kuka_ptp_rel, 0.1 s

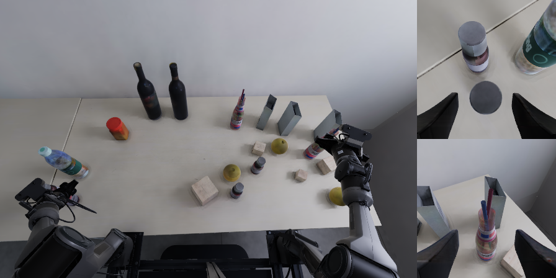R joints -27 72 -44 1 10 -1, 332 -474 250, 75 -38 -53, -45 -89 0, 64. L joints 56 77 -28 -3 12 5, 168 544 105, 34 46 -82, 81 -58 0, 64. Camera -3 9 861, 48 -3 -88, -1 -100 2

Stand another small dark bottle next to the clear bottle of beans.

R: GRIP(64.5)
L: PTP_REL {A1 -2.40, A2 -5.38, A3 0.03, A4 -0.24, A5 6.37, A6 0.44}
L: GRIP(64.6)
